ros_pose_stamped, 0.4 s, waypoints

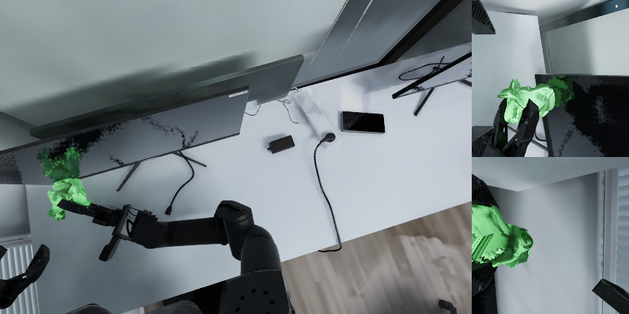R 362 270 128, 56 82 9, -5 -7 100, 64. L 271 336 197, 80 -21 -56, -25 -97 1, 108. Camera 198 -231 871, 20 -7 -98, -28 -96 1
right_pose: {position: {x: 0.3619, y: 0.2704, z: 0.1278}, orientation: {x: 0.200, y: 0.645, z: 0.704, w: 0.220}}
right_gripper: {position: 0.0636}
left_pose: {position: {x: 0.2707, y: 0.3359, z: 0.1965}, orientation: {x: 0.877, y: -0.110, z: 0.463, w: 0.063}}
left_gripper: {position: 0.1080}

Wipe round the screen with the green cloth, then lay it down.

right_pose: {position: {x: 0.3628, y: 0.2696, z: 0.1232}, orientation: {x: 0.202, y: 0.647, z: 0.702, w: 0.219}}
right_gripper: {position: 0.0250}
